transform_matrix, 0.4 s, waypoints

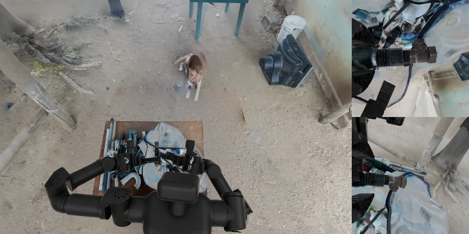R 347 98 244, 42 76 -50, 27 -63 -73, 59. L 324 142 193, 29 -77 -57, -9 -61 79, 38. Camera -86 -3 1465, 50 3 -87, 4 -100 -1
right matrix: 0.868 0.270 0.417 0.347 -0.169 -0.628 0.760 0.098 0.467 -0.730 -0.499 0.244; gripper: 0.059
left matrix: 0.954 -0.091 0.287 0.324 0.173 -0.612 -0.771 0.142 0.246 0.785 -0.568 0.193; gripper: 0.038

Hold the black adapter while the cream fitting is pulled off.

right matrix: 0.867 0.273 0.417 0.347 -0.165 -0.631 0.758 0.097 0.470 -0.726 -0.502 0.242; gripper: 0.058
left matrix: 0.940 -0.077 0.331 0.331 0.221 -0.603 -0.766 0.149 0.259 0.794 -0.550 0.197; gripper: 0.000
